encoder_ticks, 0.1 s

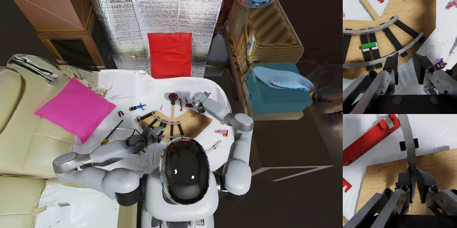R joints 6 65 -63 56 148 -8 65, 626 -216 100, 19 -17 -97, -66 -75 0, 12. L joints 13 -24 55 -126 -79 25 -23, 385 89 212, 45 -49 -75, -62 -77 13, 24. Camera -80 34 1396, 47 -1 -88, -2 -100 -1
2118,2790,1336,2687,3738,1958,2785,12,2200,1778,2675,614,1148,2338,1781,24

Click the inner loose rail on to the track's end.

2091,2824,1386,2684,3740,2036,2841,0,2178,1750,2690,668,1217,2365,1882,24
